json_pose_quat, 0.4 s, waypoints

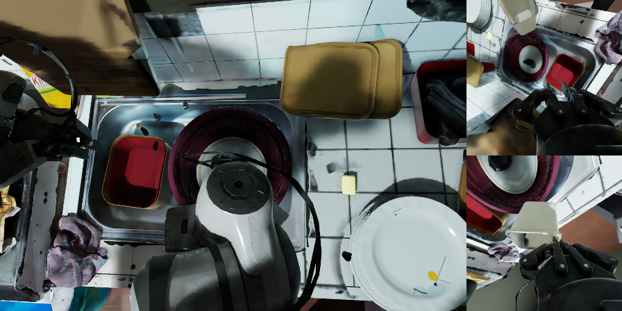R 311 2 261, -28 25 -92, -68 -74 1, 6. L 520 263 321, 0 -34 -94, -34 88 -32, 36. Camera 358 -130 916, 24 15 -96, 2 -99 -14
{"right": {"position": [0.311, 0.002, 0.261], "rotation": [0.068, -0.914, 0.356, 0.182], "gripper": 0.006}, "left": {"position": [0.520, 0.263, 0.321], "rotation": [0.030, 0.171, -0.970, 0.169], "gripper": 0.036}}

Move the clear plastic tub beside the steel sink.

{"right": {"position": [0.257, 0.022, 0.220], "rotation": [0.106, -0.917, 0.232, 0.306], "gripper": 0.000}, "left": {"rotation": [0.030, 0.171, -0.970, 0.168]}}
